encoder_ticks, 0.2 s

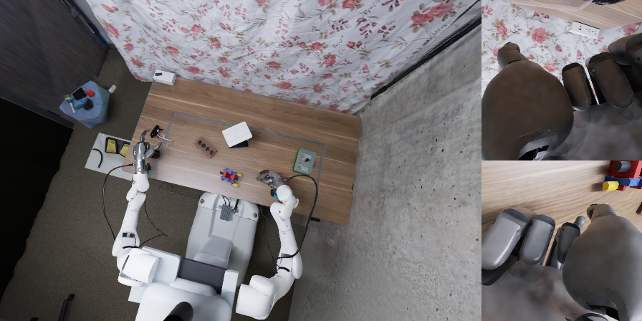R joints -51 -36 -13 -122 -22 -60 59, 476 -145 100, -22 74 -63, -69 34 64, 10, tips -23 -160 231, -22 -177 230, 0 -139 141, 17 -145 132, 34 -150 121. L joints 73 35 -11 -78 16 -21 26, 545 504 133, 83 -36 -43, 51 80 31, 83, tips -53 123 236, -54 222 233, -8 139 139, 10 147 132, 30 150 125. Camera 310 -83 1305, 19 5 -98, 25 -97 0
1470,1641,1903,655,1794,1368,2720,10,-23,-160,231,-22,-177,230,0,-139,141,17,-145,132,34,-150,121,2882,2446,1928,1155,2227,1814,2343,83,-53,123,236,-54,222,233,-8,139,139,10,147,132,30,150,125

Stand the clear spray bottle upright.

1470,1641,1903,655,1794,1368,2720,10,-23,-160,231,-22,-177,230,0,-139,141,17,-145,132,34,-150,121,2886,2513,1928,1171,2261,1801,2304,86,-53,124,236,-54,222,233,-8,139,139,10,147,132,30,150,125
